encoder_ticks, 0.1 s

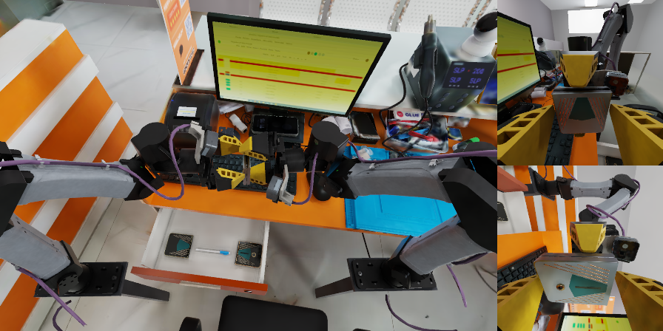R joints 44 94 41 49 -47 -92, 219 -24 218, -1 100 -5, 2 5 100, 93. L joints -48 98 46 51 43 -1, 217 -9 229, -1 -100 -1, -100 1 3, 70. Camera -84 -22 707, 52 -1 -86, -2 -100 1
2546,3114,2509,2602,1516,999,93,1502,3164,2567,2634,2532,2037,70

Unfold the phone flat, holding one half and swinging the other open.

2558,3095,2553,2470,1526,951,93,1503,3160,2564,2646,2534,2035,56
